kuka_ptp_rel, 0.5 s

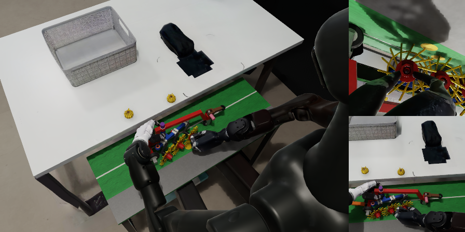R joints -44 -20 83 11 -129 -7 -2, 408 32 -75, 83 21 -52, -40 87 -30, 18, tips 0 91 166, -1 130 182, -14 93 121, -32 100 124, -51 106 119. L joints -23 17 -2 13 36 0 -44, 464 139 -30, -10 -71 -70, 99 -15 0, 19, tips -3 104 162, -4 147 168, 12 111 112, 28 109 113, 48 110 110. Camera -14 345 882, 48 -26 -84, -47 -88 0

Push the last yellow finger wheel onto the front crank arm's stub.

R: PTP_REL {A1 -1.70, A2 1.30, A3 0.96, A4 3.29, A5 1.44, A6 1.42, A7 -1.40}
R: GRIP(0.0)
L: PTP_REL {A1 0.14, A2 0.10, A3 0.09, A4 -0.59, A5 0.38, A6 0.85, A7 -0.17}
L: GRIP(0.0)
